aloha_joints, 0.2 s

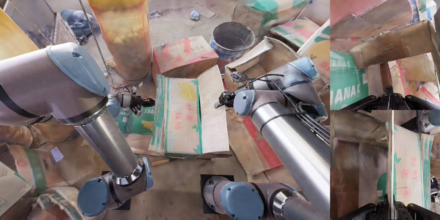R joints -90 -79 -128 -62 125 3, 374 -229 380, 1 58 -82, 3 82 58, 5. L joints -65 -120 -131 -56 28 233, 471 67 195, 12 -92 -38, -17 -40 90, 0. Camera 82 0 945, 42 3 -91, 3 -100 -1
[-1.133, -2.092, -2.282, -0.970, 0.488, 4.073, 0.00, -1.568, -1.386, -2.226, -1.090, 2.184, 0.052, 0.06]

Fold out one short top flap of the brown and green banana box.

[-1.151, -2.179, -2.366, -0.586, 0.393, 3.872, 0.00, -1.568, -1.386, -2.226, -1.090, 2.184, 0.052, 0.00]
